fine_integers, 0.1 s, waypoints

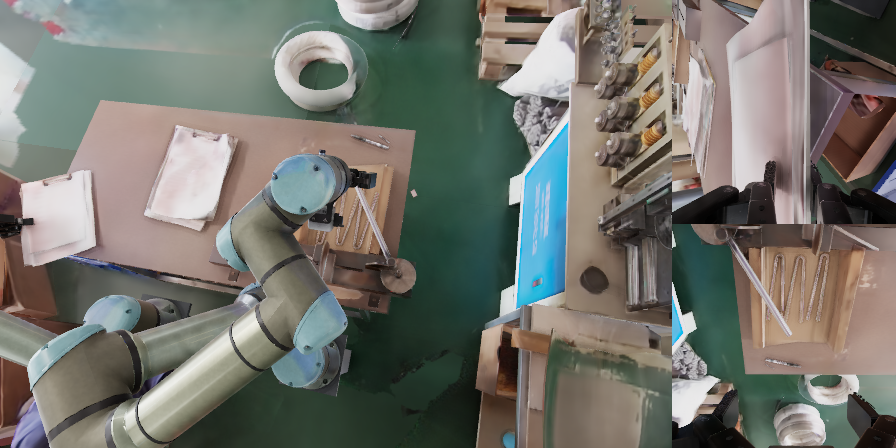R 372 -288 421, 48 2 -88, -3 100 1, 88. L 225 787 30, 42 -73 -54, -27 47 -84, 26. Camera 40 -428 1130, 30 17 -94, 20 -97 -11
37237,-28772,42056,-317,26379,238,8755,22533,78690,3005,-6576,24775,-13501,2640

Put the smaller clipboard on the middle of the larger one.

37238,-28773,42062,-317,26378,237,8760,22690,78408,3956,-6421,24903,-13389,30
